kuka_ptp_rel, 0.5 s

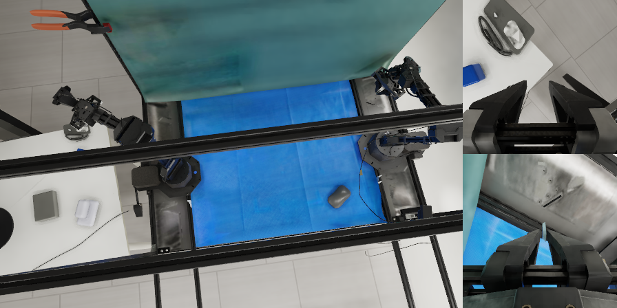R joints -94 -18 45 0 58 56, 245 -483 123, 7 -1 -100, -86 -50 -6, 4. L joints 141 6 17 -1 45 0, 282 811 144, 24 29 -93, 78 -63 1, 28. Camera -309 268 1396, 26 -4 -96, -13 -99 0

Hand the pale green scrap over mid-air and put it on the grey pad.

R: PTP_REL {A1 10.21, A2 -5.34, A3 -0.45, A4 -0.32, A5 -0.83, A6 -20.11}
R: GRIP(0.2)
L: PTP_REL {A1 -14.00, A2 -24.93, A3 19.75, A4 0.00, A5 2.66, A6 0.40}
L: GRIP(28.7)
